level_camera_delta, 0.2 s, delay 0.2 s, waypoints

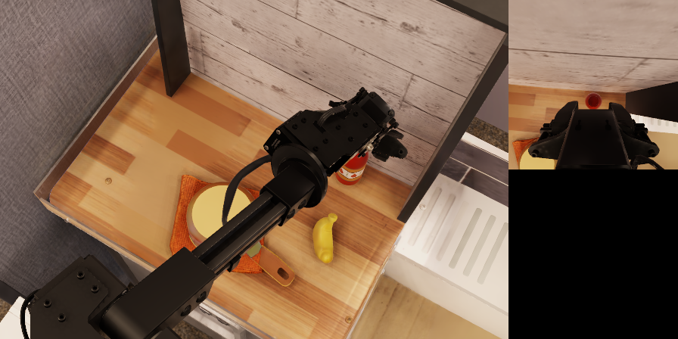R 110 637 302, 19 90 39, 90 0 -43, 38. Camera 773, 0 92 38, 100 0 0

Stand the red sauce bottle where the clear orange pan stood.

R502509505500499499501
